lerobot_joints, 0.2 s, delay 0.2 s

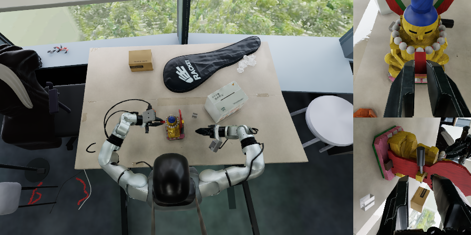R joints -55 -90 55 6 -44 -65 -25, 241 -133 136, 18 85 -49, 0 50 87, 25. L joints -62 61 -39 4 -45 27 -64, 301 47 137, 4 -86 -51, -100 -4 0, 12. Camera 3 -15 1039, 33 -2 -94, -6 -100 0
{"right_j1.pos": -55.1, "right_j2.pos": -89.8, "right_j3.pos": 54.9, "right_j4.pos": 6.0, "right_j5.pos": -43.6, "right_j6.pos": -65.3, "right_j7.pos": -24.7, "right_grip.pos": 30, "left_j1.pos": -61.9, "left_j2.pos": 60.9, "left_j3.pos": -38.7, "left_j4.pos": 3.6, "left_j5.pos": -44.6, "left_j6.pos": 26.6, "left_j7.pos": -63.7, "left_grip.pos": 14}

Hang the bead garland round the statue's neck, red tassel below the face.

{"right_j1.pos": -55.1, "right_j2.pos": -89.8, "right_j3.pos": 54.9, "right_j4.pos": 6.0, "right_j5.pos": -43.6, "right_j6.pos": -65.3, "right_j7.pos": -24.7, "right_grip.pos": 32, "left_j1.pos": -61.1, "left_j2.pos": 61.1, "left_j3.pos": -38.9, "left_j4.pos": 3.0, "left_j5.pos": -44.6, "left_j6.pos": 26.6, "left_j7.pos": -63.0, "left_grip.pos": 0}
